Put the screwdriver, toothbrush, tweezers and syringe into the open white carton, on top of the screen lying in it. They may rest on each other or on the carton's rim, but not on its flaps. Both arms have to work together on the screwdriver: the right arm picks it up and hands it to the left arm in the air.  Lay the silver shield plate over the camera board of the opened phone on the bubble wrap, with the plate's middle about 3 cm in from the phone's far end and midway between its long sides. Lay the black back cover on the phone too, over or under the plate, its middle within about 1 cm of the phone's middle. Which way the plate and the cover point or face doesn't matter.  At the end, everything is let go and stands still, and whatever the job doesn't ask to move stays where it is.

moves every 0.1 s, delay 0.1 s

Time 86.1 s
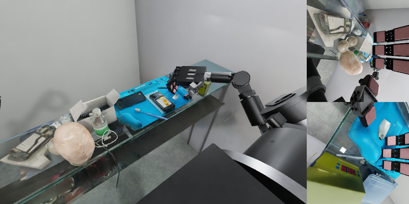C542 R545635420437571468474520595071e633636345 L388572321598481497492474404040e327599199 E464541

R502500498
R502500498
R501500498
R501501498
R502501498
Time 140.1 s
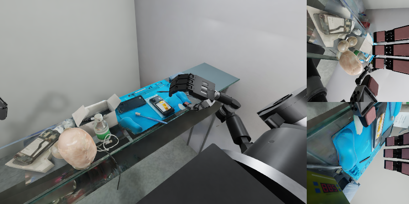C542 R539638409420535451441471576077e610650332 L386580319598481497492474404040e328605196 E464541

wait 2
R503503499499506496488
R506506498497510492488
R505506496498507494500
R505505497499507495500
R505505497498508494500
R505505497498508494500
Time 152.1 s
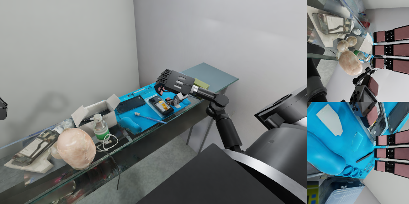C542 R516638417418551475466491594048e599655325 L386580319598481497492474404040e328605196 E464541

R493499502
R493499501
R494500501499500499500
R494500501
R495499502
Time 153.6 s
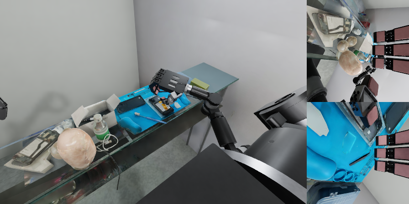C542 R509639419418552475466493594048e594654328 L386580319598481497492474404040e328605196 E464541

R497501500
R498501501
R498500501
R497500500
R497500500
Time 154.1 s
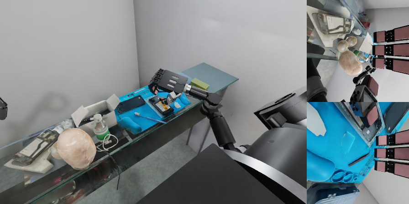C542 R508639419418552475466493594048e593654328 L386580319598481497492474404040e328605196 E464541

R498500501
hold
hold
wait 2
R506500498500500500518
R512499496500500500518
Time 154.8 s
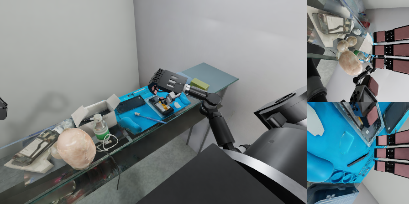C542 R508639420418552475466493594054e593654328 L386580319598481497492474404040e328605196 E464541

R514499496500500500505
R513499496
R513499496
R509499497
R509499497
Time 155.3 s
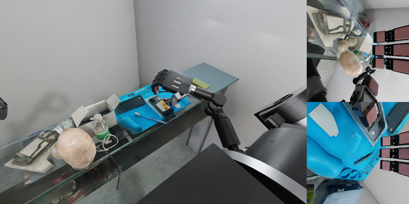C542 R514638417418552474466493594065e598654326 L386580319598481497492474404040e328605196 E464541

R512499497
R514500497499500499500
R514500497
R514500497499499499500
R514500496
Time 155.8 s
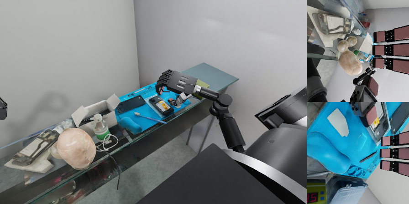C542 R521638415419552473466494594065e603654324 L386580319598481497492474404040e328605196 E464541

R514500497499499499500
R510500498
R510499498
R513499497499499499500
R514500497
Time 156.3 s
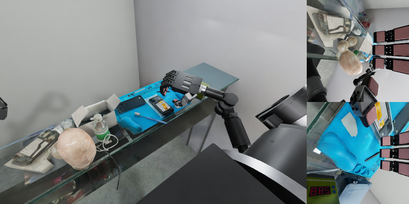C542 R527638414420552471464496593065e608653324 L386580319598481497492474404040e328605196 E464541

R513500497
R511500497499500499500
R510500498
R510499498499499499500
R509500498
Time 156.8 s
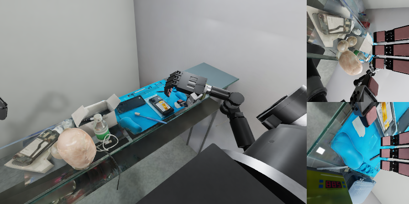C542 R533638412421553469463499593065e612652324 L386580319598481497492474404040e328605196 E464541

R508500499
R507500498
R506501499
R504503499
R503504499
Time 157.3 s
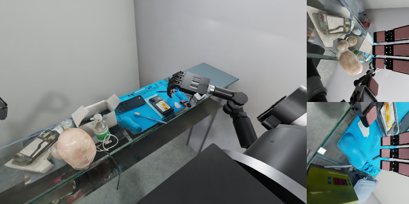C542 R537638411421553469462499593065e615652323 L386580319598481497492474404040e328605196 E464541

R503504499
R503503500
R503502500
R503502500
R502502499
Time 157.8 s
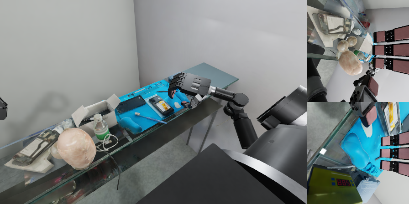C542 R538640411421553469462499593065e616652322 L386580319598481497492474404040e328605196 E464541

R502502499
R502502500
R502502500
R502502500
R501502500
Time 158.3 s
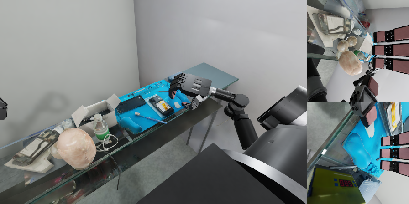C542 R539641411421553469462499593065e616652321 L386580319598481497492474404040e328605196 E464541

R501501499
R502501499
R502502500
R502502500
R502502500
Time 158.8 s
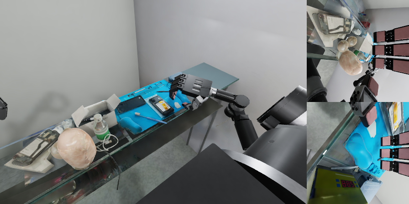C542 R540642411421553469462499593065e616652321 L386580319598481497492474404040e328605196 E464541

hold
hold
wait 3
R500504500
R499508501
R499508501
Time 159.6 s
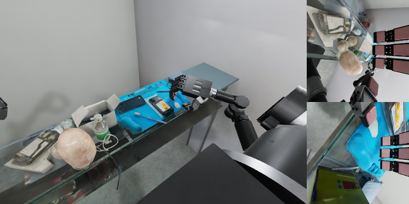C542 R540644411421553469463499593065e616652320 L386580319598481497492474404040e328605196 E464541

R500506499
R501504497
R503502495
R503500494
R503500495
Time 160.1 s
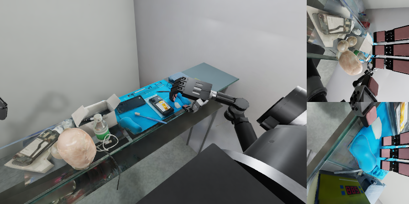C542 R541646410421553469463499593065e616653318 L386580319598481497492474404040e328605196 E464541

R502500495501500501500
R502500496
R502501496
R502500496
R502500496
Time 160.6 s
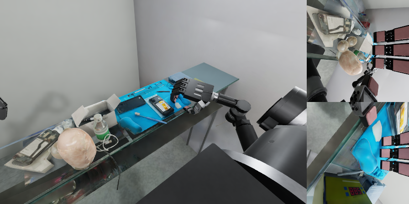C542 R542646407421553469463498593065e616653315 L386580319598481497492474404040e328605196 E464541

R502500497
R501500497501500500500
R501500498
R501500498
R501500498
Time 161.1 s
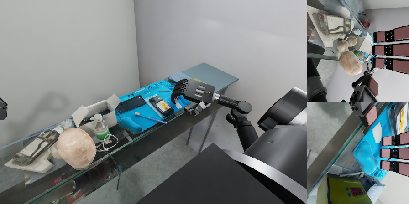C542 R543646406421553470463497593065e617653313 L386580319598481497492474404040e328605196 E464541

R501500498
R501500498
R501500498500500501500
R501500498
R501500498
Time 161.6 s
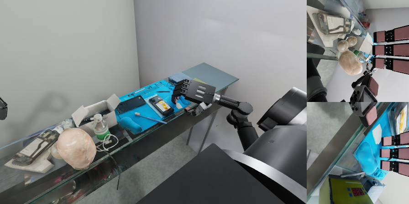C542 R543646405420552470463497593065e617653312 L386580319598481497492474404040e328605196 E464541

R501500498
R501500498
R501500497501500500500
hold
hold
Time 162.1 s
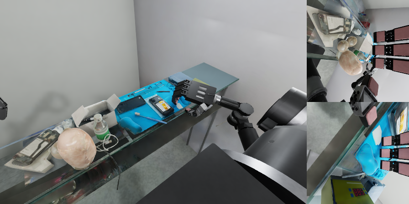C542 R544646404420553470463496593065e617653311 L386580319598481497492474404040e328605196 E464541

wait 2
R498498505
R495497509
R495497509
R497498506
R501499506
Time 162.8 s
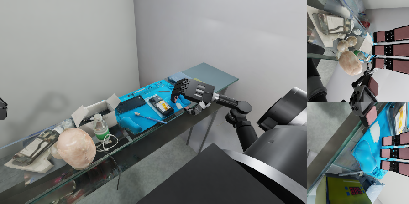C542 R542645406420553470462496593065e616653314 L386580319598481497492474404040e328605196 E464541

R503500507
R504500507
R504500506
R504501502
R503502498
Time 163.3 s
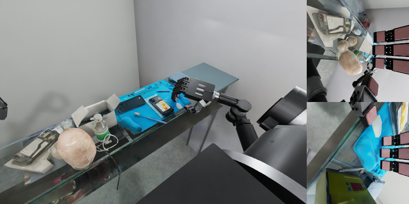C542 R544646409420553470463496593065e616653316 L386580319598481497492474404040e328605196 E464541

R502502498
R501501497
R501500496
R502500496
R502500497
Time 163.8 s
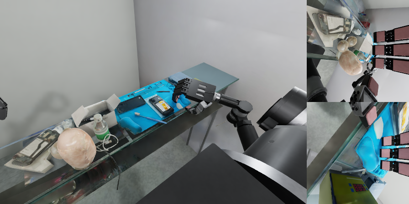C542 R545646408420553470463496593065e617653314 L386580319598481497492474404040e328605196 E464541

R501500498501500501500
R501500497
R501500498
R501500498
R501500498
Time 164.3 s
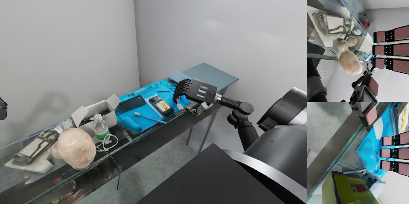C542 R545646406420552471463495593065e617653313 L386580319598481497492474404040e328605196 E464541

R501500498
R501500498
R501500498
R501500498
R501500498
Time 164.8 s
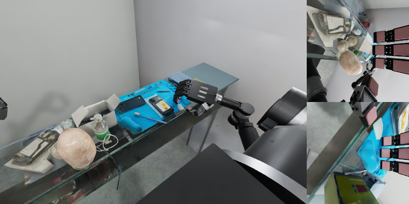C542 R546646405420552471463495593065e617653311 L386580319598481497492474404040e328605196 E464541

R500500498
R500500498
R501500498
hold
hold
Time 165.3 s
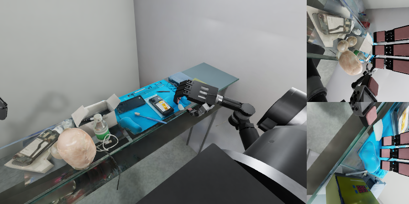C542 R546646404420552471463495593065e617653310 L386580319598481497492474404040e328605196 E464541

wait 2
R499499500502503498500
R498498500503506496500
R497498500503507496500
R497498500503508496500
R498499498504511494500
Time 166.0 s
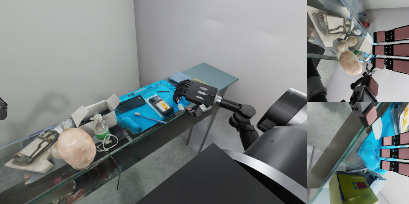C542 R545646405421557480471493595065e616654306 L386580319598481497492474404040e328605196 E464541

R500501497506513493500
R501501495503507496500
R501501493
R502500495
R502500496
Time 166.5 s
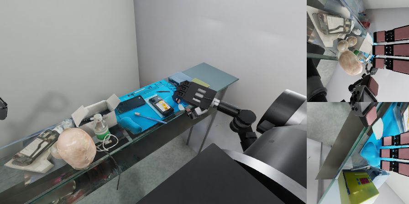C542 R545646403423564494483489598065e614655296 L386580319598481497492474404040e328605196 E464541

R502500497
R501500497
R501500497
R501500497
R501500497
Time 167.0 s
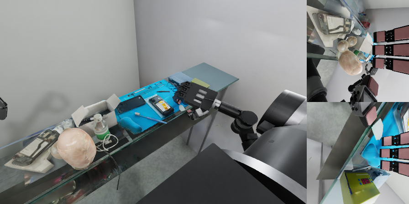C542 R546646401423564494483489598065e615655294 L386580319598481497492474404040e328605196 E464541

R501500497
R501500498
R501500498
R501500498
R501500498
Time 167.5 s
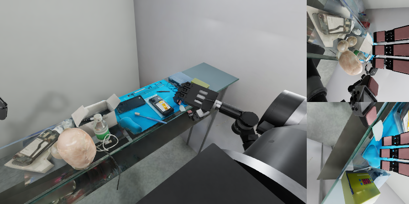C542 R547646400423564494483489598065e615654293 L386580319598481497492474404040e328605196 E464541

R500500500
R499500501501500501500
R499500502502500501500
R498500502
R498500501502500501500
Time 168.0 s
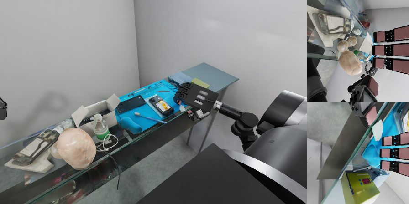C542 R546646400423563495483488598065e614655292 L386580319598481497492474404040e328605196 E464541

R498500501
hold
hold
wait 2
R499496505493500497500
R497493510486500495500
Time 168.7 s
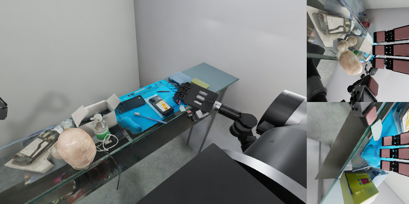C542 R546646400423563494483489598065e614655293 L386580319598481497492474404040e328605196 E464541

R499493510493500495500
R502496507496500496500
R504499504493500497500
R503498503496500497500
R502499500
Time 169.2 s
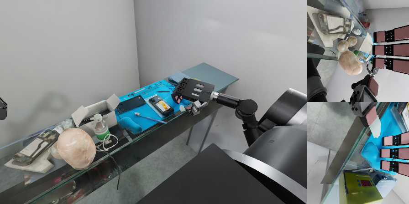C542 R546644404427566483483506598065e622652308 L386580319598481497492474404040e328605196 E464541

R502499497
R501500497
R501500497
R500500497
R500500497
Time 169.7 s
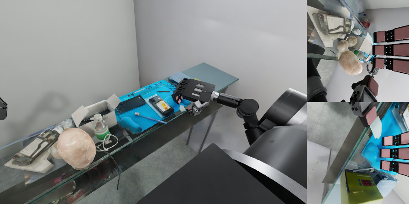C542 R546644402428567483483507598065e623652308 L386580319598481497492474404040e328605196 E464541

R500500497
R500500497
R500500497
R500500497
R500500498
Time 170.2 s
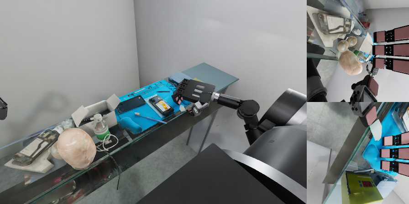C542 R546644401428567483483507598065e623652307 L386580319598481497492474404040e328605196 E464541

R501499498
R501499498
R499501500502500501500
R498501501504500502500
R498502500504500502500
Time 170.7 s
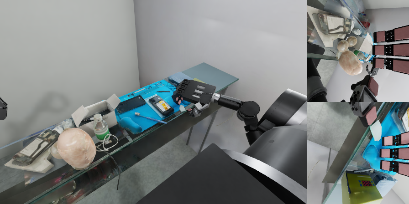C542 R546644400427567485483504598065e623652305 L386580319598481497492474404040e328605196 E464541

R499502500504500502500
R499501500503500502500
R499501500
hold
hold
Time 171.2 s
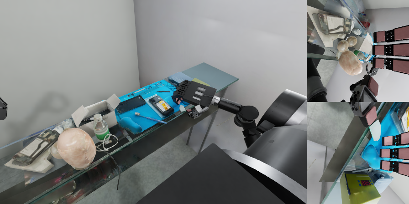C542 R546645401425565488483498598065e620653301 L386580319598481497492474404040e328605196 E464541

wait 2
R502499503500499498500
R503498505499499496500
R504498506499499495500
R503498504500499496500
R503499501
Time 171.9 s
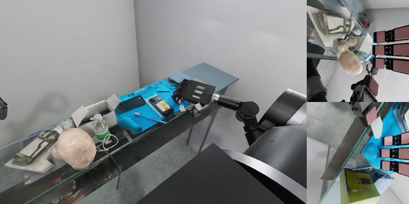C542 R547644402429569486481501598065e623652305 L386580319598481497492474404040e328605196 E464541

R504500499
R503501499
R501501498
R501500496
R501500496
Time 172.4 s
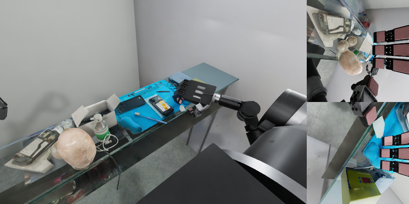C542 R548645402430570486481501598065e624652305 L386580319598481497492474404040e328605196 E464541

R501500497
R501500497
R500500497
R500500498
R501500498
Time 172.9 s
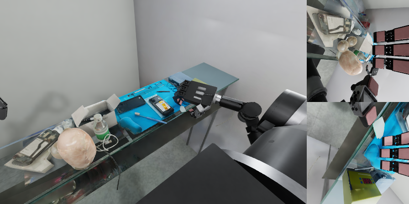C542 R548645400430570486481501598065e624652304 L386580319598481497492474404040e328605196 E464541

R501499497
R500500498
R499501500502500501500
R499501501504500502500
R498501500503501503500
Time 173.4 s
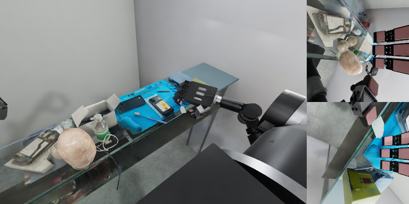C542 R548645400429570488481498598065e623652301 L386580319598481497492474404040e328605196 E464541

R498501500503501503500
R498502500504500502500
R498502500503500502500
hold
hold
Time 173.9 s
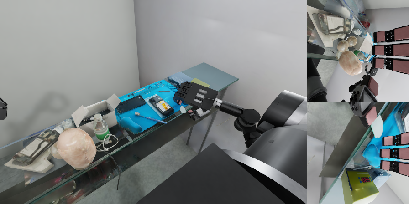C542 R547645400426567493482491598065e619653295 L386580319598481497492474404040e328605196 E464541

hold
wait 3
R498501500503502501500
R497502499505504502500
R496502497503505502500
R497502497503504502500
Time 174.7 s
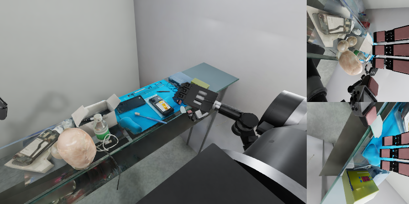C542 R547646400425566499486486598065e615654291 L386580319598481497492474404040e328605196 E464541

R498501498502502501500
R498501499501502501500
R498501499503503501500
R497502498503503501500
R497501498502503501500
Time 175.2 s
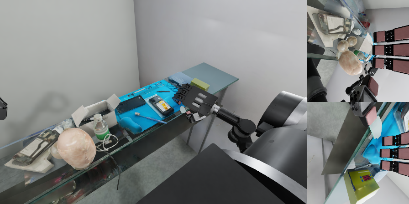C542 R546646399424565507492480598065e608655283 L386580319598481497492474404040e328605196 E464541

R497501498502503502500
R498501499502502501500
R499501499
R499501500502501501500
R499501501503501501500
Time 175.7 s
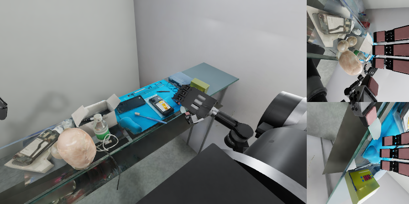C542 R545647399424564512496476597065e604655279 L386580319598481497492474404040e328605196 E464541

R499501501
R499500502
R499500502
R499500502
hold
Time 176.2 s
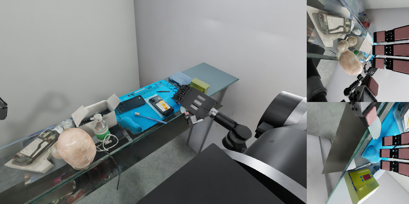C542 R544647400423563514497475597065e601655278 L386580319598481497492474404040e328605196 E464541

hold
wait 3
R500500501500500500491
R500500502500500500491
hold
hold
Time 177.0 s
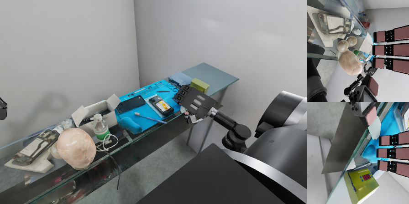C542 R544647400423563514497475597056e601655279 L386580319598481497492474404040e328605196 E464541

hold
hold
R500500500500500500494
R500500500500500500494
hold
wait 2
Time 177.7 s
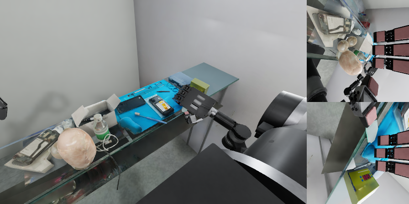C542 R544647400423563514497475597050e601655279 L386580319598481497492474404040e328605196 E464541

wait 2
R501498496504497502516
R502497492508494504516
R504499495503489506500
R505500500499485506500
R508499504500484504500
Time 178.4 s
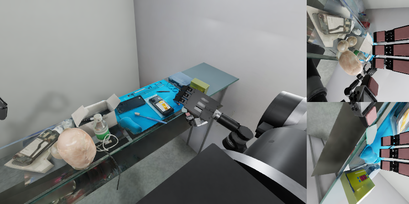C542 R545646398418556507486468594065e604655281 L386580319598481497492474404040e328605196 E464541

R507500504500484504500
R505500505499488503500
R504499505498491502500
R503499504499491503500
R502499504499491503500
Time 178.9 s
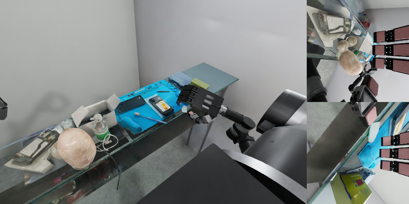C542 R548647400415551485465469588065e614655298 L386580319598481497492474404040e328605196 E464541

R500499504499495501500
R498499505
R495500504500499500500
R494500504499497500500
R495499503499497500500
